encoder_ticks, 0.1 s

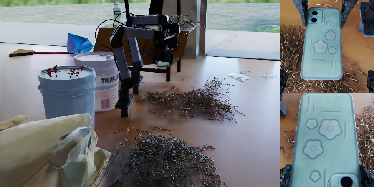R joints 18 76 68 -65 -39 -68, 222 -40 293, 2 66 -75, 100 0 3, 78. L joints -5 78 80 -86 47 81, 213 83 354, 1 -73 -68, -100 -1 1, 93. Camera 388 -2210 820, -14 94 -32, 99 14 -1
2251,2918,2818,1310,1606,1278,78,1992,2930,2963,1066,2583,2965,93

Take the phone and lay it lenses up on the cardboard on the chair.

2252,2919,2820,1294,1589,1277,36,1992,2930,2963,1066,2583,2965,94
